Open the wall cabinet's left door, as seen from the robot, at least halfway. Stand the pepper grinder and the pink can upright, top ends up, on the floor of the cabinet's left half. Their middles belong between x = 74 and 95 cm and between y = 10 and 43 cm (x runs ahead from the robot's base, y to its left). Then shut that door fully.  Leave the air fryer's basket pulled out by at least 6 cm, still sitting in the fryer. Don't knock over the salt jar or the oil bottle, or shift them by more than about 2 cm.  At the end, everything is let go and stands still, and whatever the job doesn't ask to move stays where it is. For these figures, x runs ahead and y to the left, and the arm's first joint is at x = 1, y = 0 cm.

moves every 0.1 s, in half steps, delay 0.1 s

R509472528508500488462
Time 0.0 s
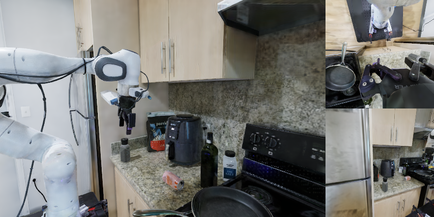C507 R455549430484598514446479582088e358500371

R518442553516500473462
R521416577525500464466
R520398589529500457476
R517392592532502455485
R517392592531502457494
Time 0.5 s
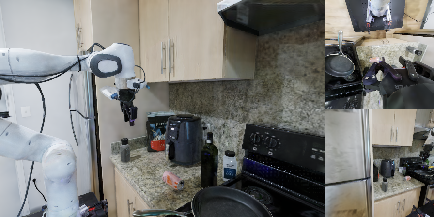C507 R459539440501597524442481579053e355502370

R517394592531502457500
R518394593531500459500
R518396595531500459500
R518398595531500459500
R518398593531500459500
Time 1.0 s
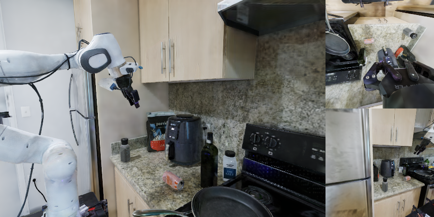C507 R465519457529586542438484576050e352506367

R517400592531500459500
R517404592531500459500
R515406592531500459500
R515406592531500459500
R517408592530498461500
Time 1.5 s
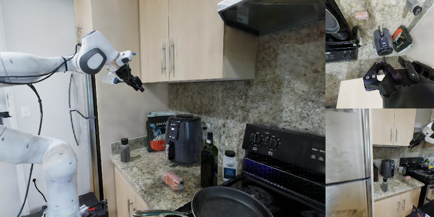C507 R470500473551565556434489574050e351506368

R520408594530498461500
R522408594528498460500
R524408597528498460500
R524406597528498460500
R526406595528500460500
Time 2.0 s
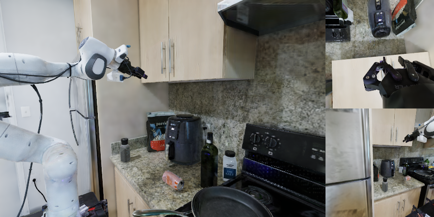C507 R473482490565537566431494572050e353502373

R531404594528500460500
R535400594529502458500
R537396594529502458500
R532422570519502472500
R524450545511502484500
